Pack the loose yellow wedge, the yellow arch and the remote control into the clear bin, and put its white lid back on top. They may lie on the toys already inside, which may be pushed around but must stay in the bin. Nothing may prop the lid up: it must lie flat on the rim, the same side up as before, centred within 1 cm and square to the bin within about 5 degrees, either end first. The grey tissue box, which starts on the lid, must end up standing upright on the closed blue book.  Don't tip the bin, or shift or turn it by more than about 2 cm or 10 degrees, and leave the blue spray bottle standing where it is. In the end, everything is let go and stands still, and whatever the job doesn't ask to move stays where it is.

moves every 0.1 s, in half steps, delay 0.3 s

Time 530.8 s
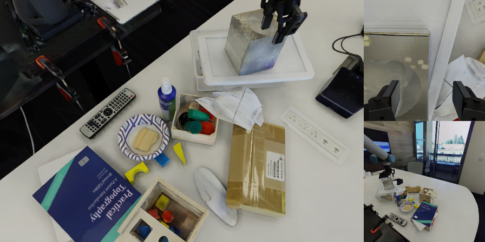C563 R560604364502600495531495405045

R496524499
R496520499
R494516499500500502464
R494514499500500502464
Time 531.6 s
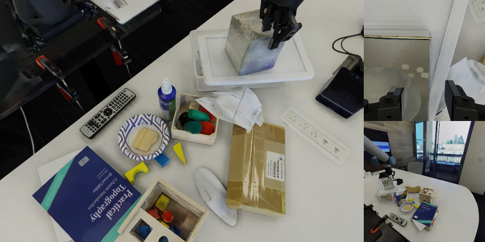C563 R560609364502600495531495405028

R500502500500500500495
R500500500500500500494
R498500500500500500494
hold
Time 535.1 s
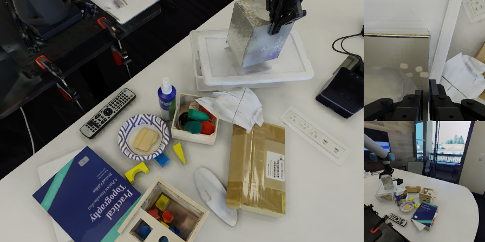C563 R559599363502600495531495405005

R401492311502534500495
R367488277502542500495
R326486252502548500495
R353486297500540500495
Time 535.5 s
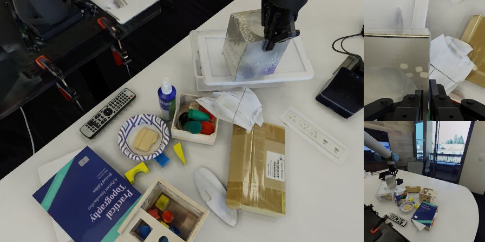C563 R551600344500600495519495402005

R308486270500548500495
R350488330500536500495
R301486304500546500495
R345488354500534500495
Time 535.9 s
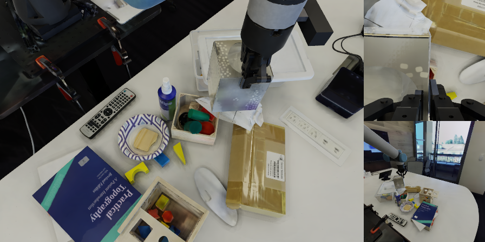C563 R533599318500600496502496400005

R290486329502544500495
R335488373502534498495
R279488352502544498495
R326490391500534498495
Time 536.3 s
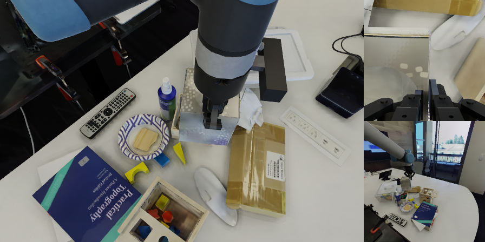C563 R513598297499600497485496401005

R275488380500544500495
R238488380500550500495
R282488405500540500495
R259488412502544500495
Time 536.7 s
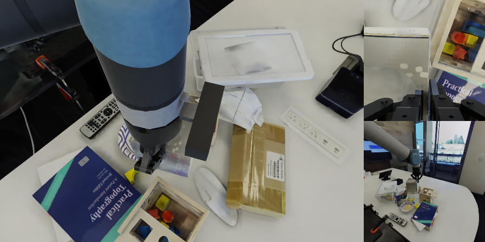C563 R490597281499600497469497405005

R257488427502544498495
R257488439502542498495
R279490454500538498495
R328492470500530500495
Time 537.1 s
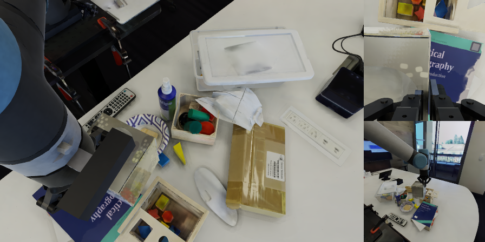C563 R461596269499600498452498412005

R386494484500520500495
R432494490500512500495
R464494496500506500495
R481494498
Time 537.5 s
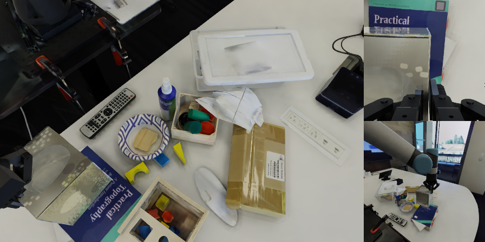C563 R437596263499600499440498420005

R487494499
R492494500
R494496499
R496496501
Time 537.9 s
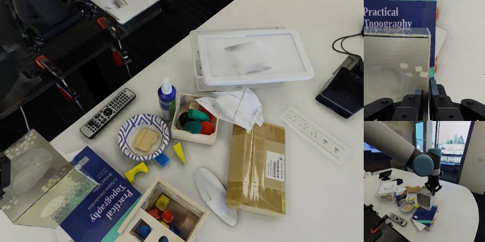C563 R433596263499600499438499422005

hold
hold
hold
hold
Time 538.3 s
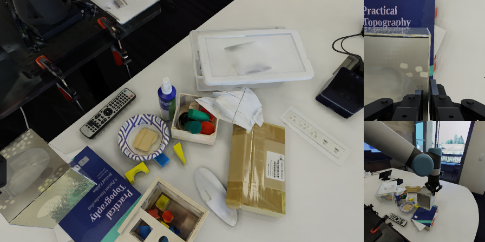C563 R432595263499600499438498422005

R501542496
R502626491
R501708496
R502728502
R501684506
R502624508
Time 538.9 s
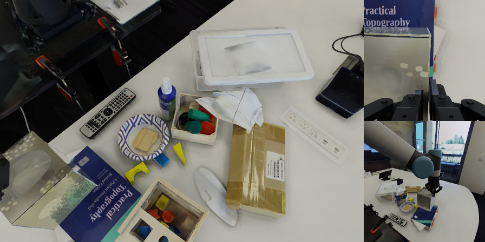C563 R432602262499600499438498422005

R502570508
R503536503
R502518502
hold
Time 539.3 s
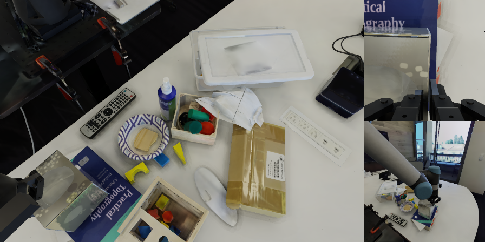C563 R432623262499600499438498422005

R502494500
R502488500
R502488500
R502488500
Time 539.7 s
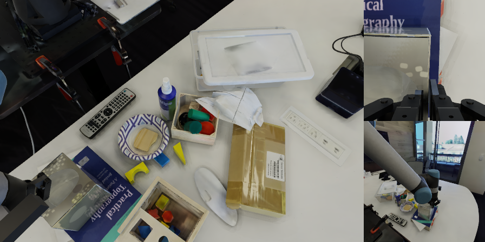C563 R432627263499600499438498422005

R502488498
R499490496
R499494496
R499496496
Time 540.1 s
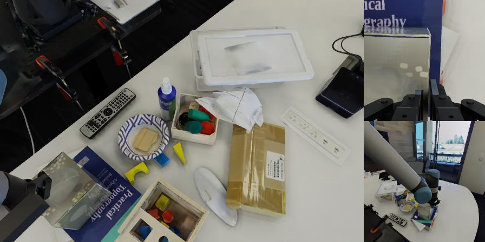C563 R432626263499600499438499422005

hold
hold
hold
R500510500
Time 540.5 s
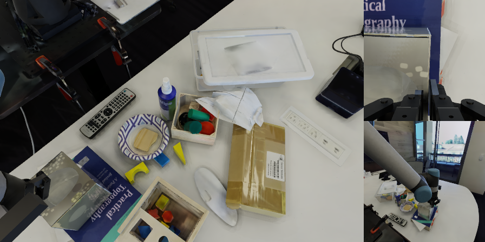C563 R433625263499600499438499422005

R498516500
R498518500
R498518502
R498514502500500500535
R499512504500500500535
R499510504502500500535
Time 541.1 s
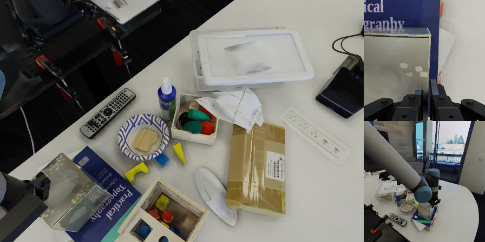C563 R433626262499600498438498422005

R499510506502500500535
R499510506502500500528
R499508506502500500514
R499506504
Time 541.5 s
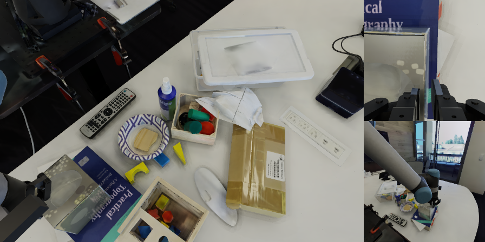C563 R433626262499600498438498422026

hold
hold
hold
hold
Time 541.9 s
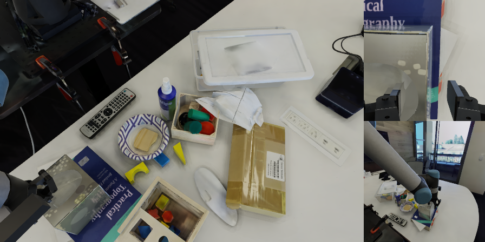C563 R432628263499600499438498422040

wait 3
R500486498
R500474498
R500462500
R502452498
R502448498
R501444496
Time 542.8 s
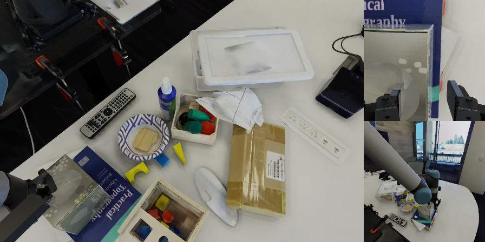C563 R432627263499600499438499422040

R501444496
R501442496
R501452496
R501464496
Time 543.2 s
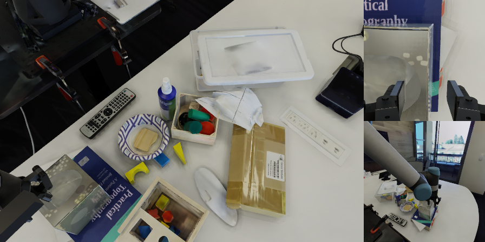C563 R432621263499600499438499422040

R501476496
R501484496
R501488496
R501492496
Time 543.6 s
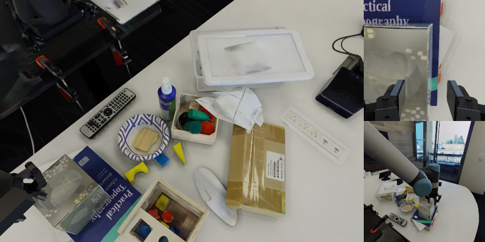C563 R432617263499600499438499422040

R502494498
hold
hold
hold
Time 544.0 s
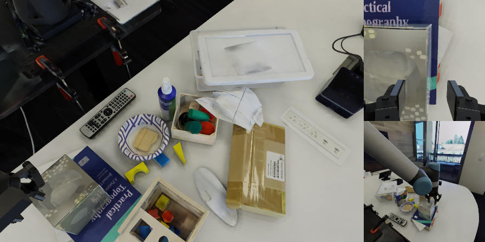C563 R432615263499600499438499422040

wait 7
R513504501
R552506505500494500500
R614510514500484500500
R686512527500474500500
R759516551500462500500
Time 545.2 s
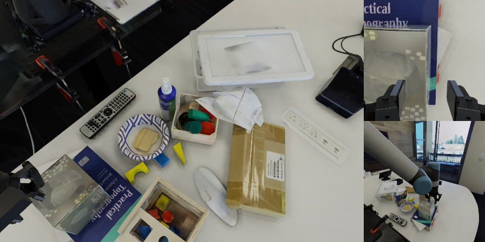C563 R434615263499600499438498422040

R719514546500468500500
R765518577502462500500
R696514563502472500500
R750518603502464500500
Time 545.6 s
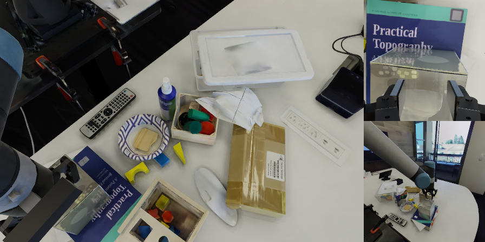C563 R457616266499600498447498415040

R691514585502472500500
R748518632502462500500
R690514608502470500500
R740520662502462500500
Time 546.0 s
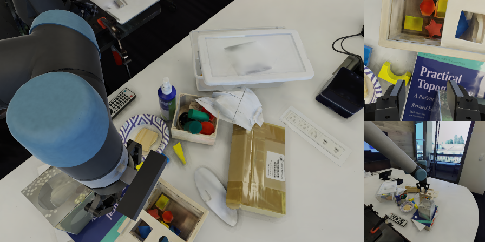C563 R484618276500600499459499409040

R684516629500470500500
R725520686500462502500
R670516647500472502500
R700520702502464502500
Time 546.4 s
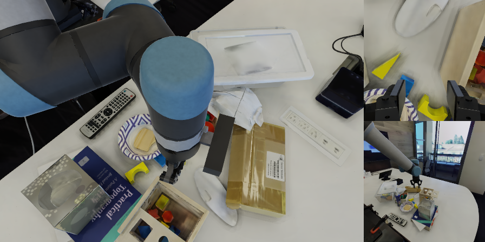C563 R510620291500600499473499404040

R647516658502472502500
R668520705502466500500
R623516659502474500500
R635520695502470500500
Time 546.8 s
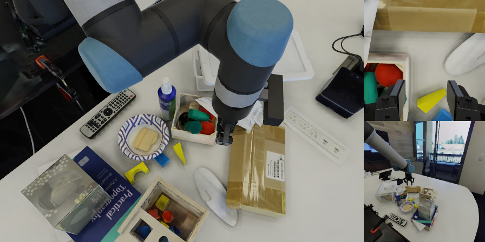C563 R533622311500600499486499401040

R631520713500470500500
R601516672500476502500
R590516667500478502500
R565512629500482502500
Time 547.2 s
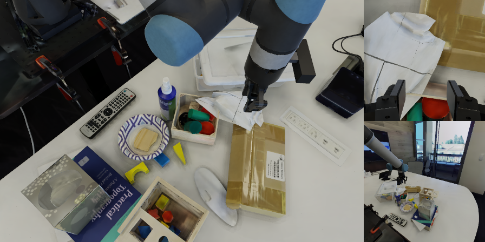C563 R550624333500600500498500400040

R544510589500488502500
R527506556500492500500
R513504530
R505504513
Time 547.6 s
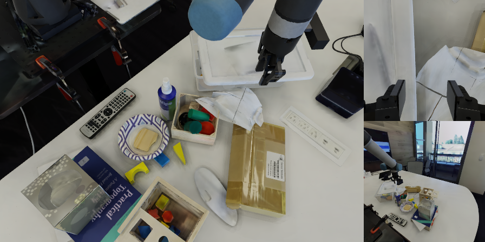C563 R560625352500600500507500400040

R503502505
hold
hold
hold
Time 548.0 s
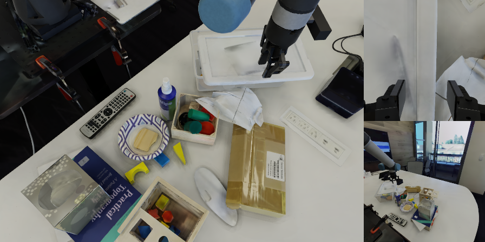C563 R562625356500600500509499400040

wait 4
R500512498
R500522498
R500532498
R498536498
R498538498
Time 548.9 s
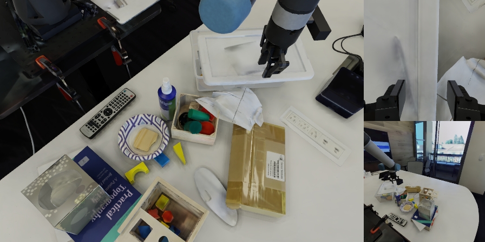C563 R562627356500600500509500400040

R496532499
R496528499
R496526499
R496522499
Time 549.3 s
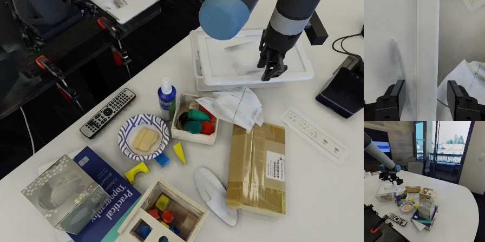C563 R562630356500600500509499400040

R494520499
R494516499
R494514499
R494510499
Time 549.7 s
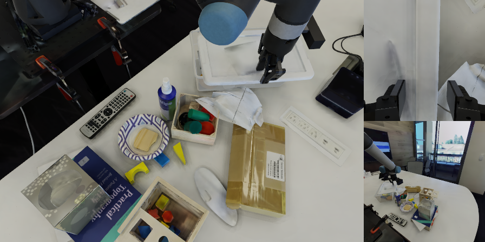C563 R562633356500600499509499400040

R496508499
R496506499500500502460
R496504499500500502460
R496504499500500502460
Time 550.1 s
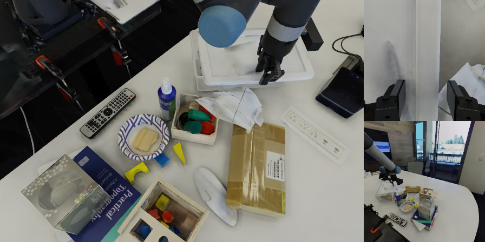C563 R562634356500600499509499400040

R496502499
R498500498500500500469
R498500498500500500481
R498500498500500500481
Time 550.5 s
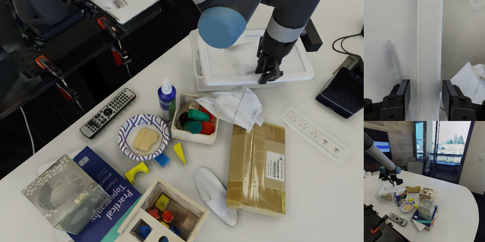C563 R562635356500600500509500400019

R498500500500500500481
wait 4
R498488500
R498476500
R498464500
R498456500
R500458500
R502466498
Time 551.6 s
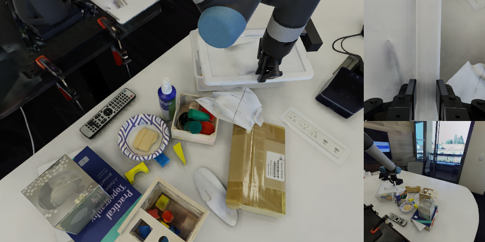C563 R562634356500600500509500400018

R503476497
R503482497
R505486497
R505488497
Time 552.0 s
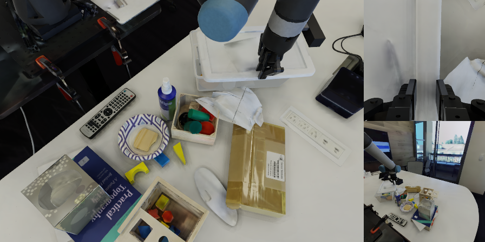C563 R561630356499600500509500400018

R504490499
R504494499
hold
hold
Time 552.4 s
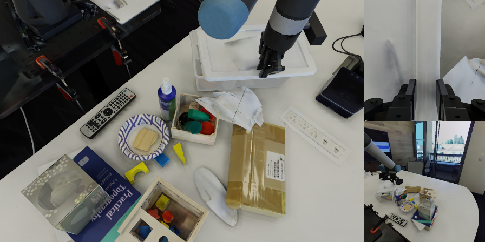C563 R561629356500600500509500400018

hold
hold
R521504530
R577504608
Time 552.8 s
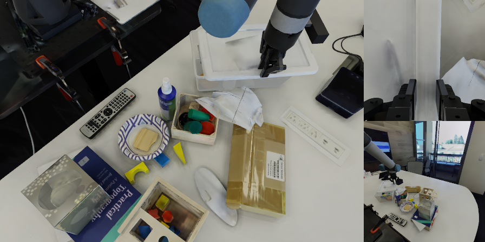C563 R562628356500600500509500400018

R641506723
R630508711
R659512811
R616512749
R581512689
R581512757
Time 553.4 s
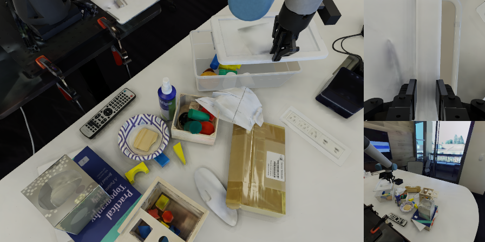C563 R577628377501600499509499400018

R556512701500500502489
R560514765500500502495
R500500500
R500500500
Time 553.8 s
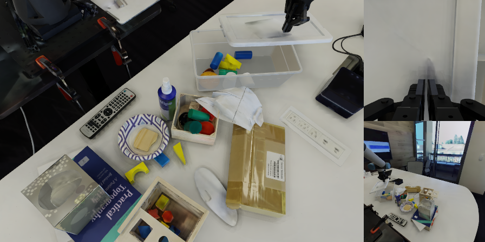C563 R589628405501600500509499400001

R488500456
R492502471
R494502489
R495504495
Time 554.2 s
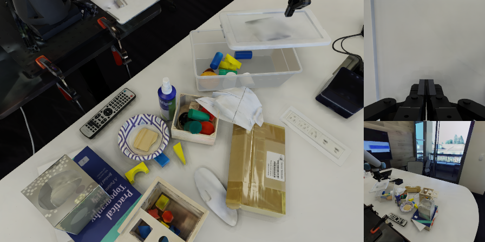C563 R592628413500600500509500400001

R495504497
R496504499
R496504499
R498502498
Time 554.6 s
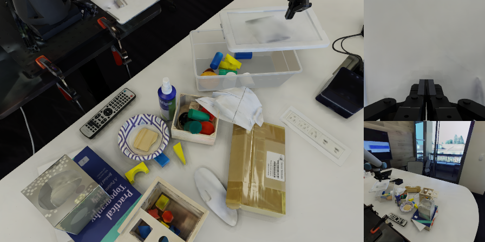C563 R591628412500600500509500400001

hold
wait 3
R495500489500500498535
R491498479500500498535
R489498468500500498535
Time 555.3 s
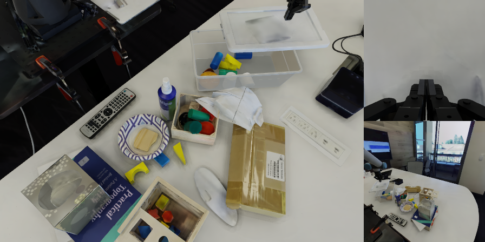C563 R591628412500600500509500400001

R487498460500500498535
R486498456500500500527
R484498454500500500513
R487498462
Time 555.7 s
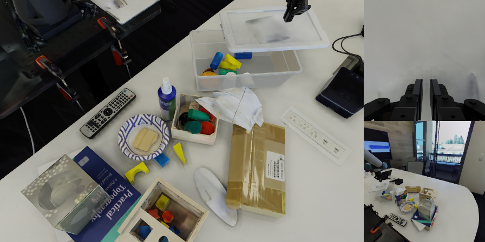C563 R590628409500600500509500400023

R487498462
R487498462
R487498460
R485498458
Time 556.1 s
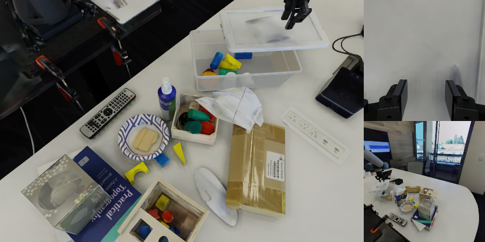C563 R588628404500600500509500400036

R485498458
R487498458
R487498462
R488500464
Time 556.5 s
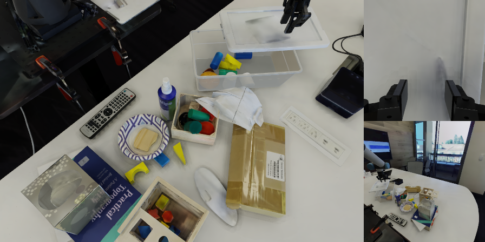C563 R586628399500600500509500400036

R491500467
R492500471
R492498475
R493498477
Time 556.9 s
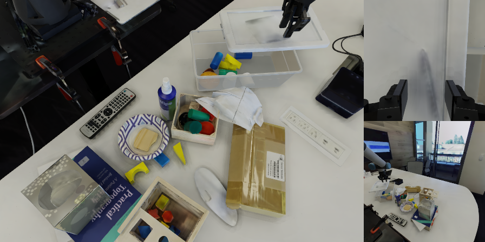C563 R585628395500600500509500400036

R493498479
R494498481
R494500483
R495500485
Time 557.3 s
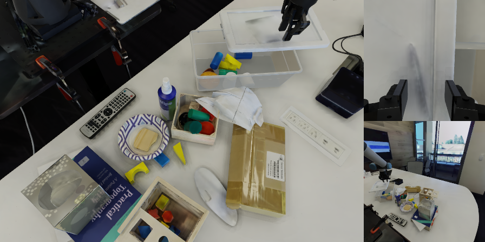C563 R584628391500600500509500400036

R497500486
R497500488
R497498488
R498498490
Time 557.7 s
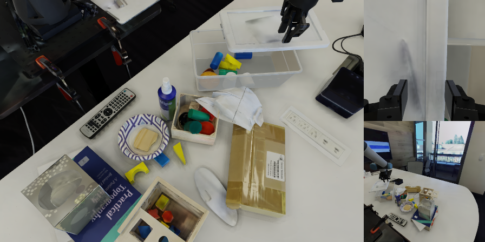C563 R583628389500600500509500400036

R498498490
R498500492
R498500492
R498500492
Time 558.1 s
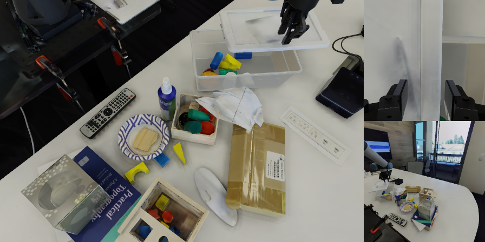C563 R582627388500600500509500400036

R498500492
R498498492
R498498492
R498498492
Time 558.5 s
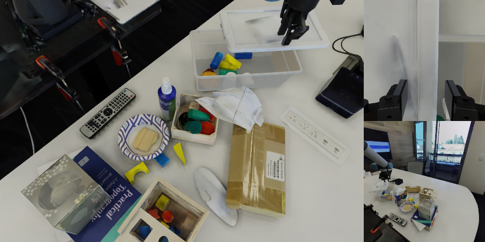C563 R582628387500600500509500400036

R498500492
R498500492
R499500494
hold
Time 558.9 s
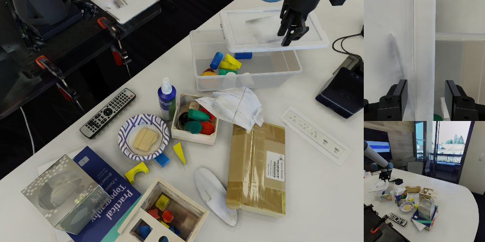C563 R582627386500600500509500400036

hold
hold
hold
hold
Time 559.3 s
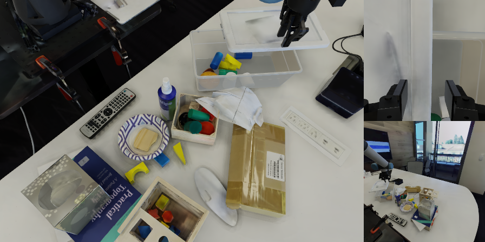C563 R581627385500600500509500400036

R503508505
R506518509502498500500
R506526511
R507532515
R507526513
R505526511
R504524509
R504522507
